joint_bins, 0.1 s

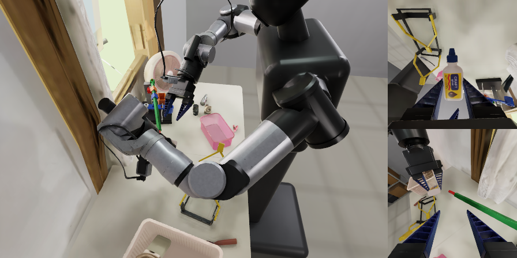R joints -59 -68 61 -122 -77 28 -74, 376 4 239, 31 78 -55, 81 -51 -28, 68. L joints -55 45 -24 -81 86 109 -27, 360 155 199, -27 -32 -91, 95 -25 -20, 46. Camera 215 637 828, 8 -70 -71, -99 -12 1

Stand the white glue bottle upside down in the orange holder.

133 133 132 132 115 114 100 169 127 128 127 129 127 128 129 4
